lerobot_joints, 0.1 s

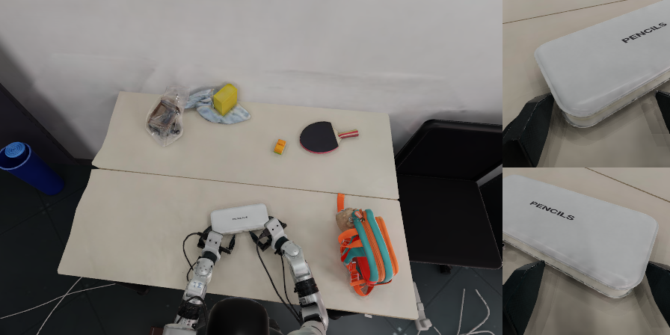R joints -34 -23 16 7 21 30 23, 368 -38 26, 64 64 -42, 69 -73 -5, 83. L joints -10 9 -9 -19 -4 38 0, 334 97 21, 89 -23 -40, -27 -96 -3, 83. Camera 38 -9 1047, 48 2 -88, 7 -100 2
{"right_j1.pos": -34.1, "right_j2.pos": -22.7, "right_j3.pos": 16.2, "right_j4.pos": 7.2, "right_j5.pos": 20.9, "right_j6.pos": 30.0, "right_j7.pos": 23.4, "right_grip.pos": 100, "left_j1.pos": -10.1, "left_j2.pos": 8.7, "left_j3.pos": -8.6, "left_j4.pos": -19.1, "left_j5.pos": -3.9, "left_j6.pos": 38.5, "left_j7.pos": 0.3, "left_grip.pos": 100}

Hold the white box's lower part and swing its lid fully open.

{"right_j1.pos": -33.1, "right_j2.pos": -21.1, "right_j3.pos": 16.0, "right_j4.pos": 4.3, "right_j5.pos": 21.0, "right_j6.pos": 32.6, "right_j7.pos": 19.9, "right_grip.pos": 100, "left_j1.pos": -9.9, "left_j2.pos": 9.2, "left_j3.pos": -8.2, "left_j4.pos": -19.0, "left_j5.pos": -5.3, "left_j6.pos": 38.0, "left_j7.pos": -1.7, "left_grip.pos": 100}
